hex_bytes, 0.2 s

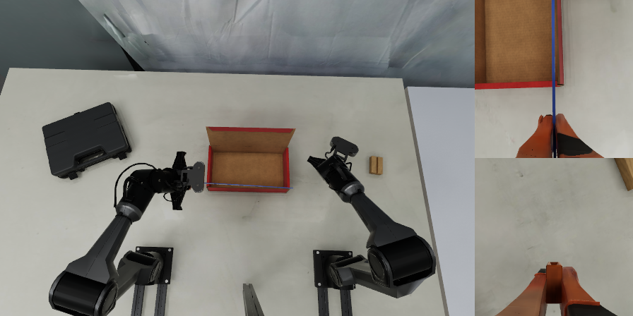R 316 869 232, 32 92 22, 82 -16 -55, 10. L -136 813 182, 34 93 12, -4 14 -99, 2. Camera 971, 0 95 31, 100 0 0

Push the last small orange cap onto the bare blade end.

7CE80076085C7FA646FFF800800800800800800FFF
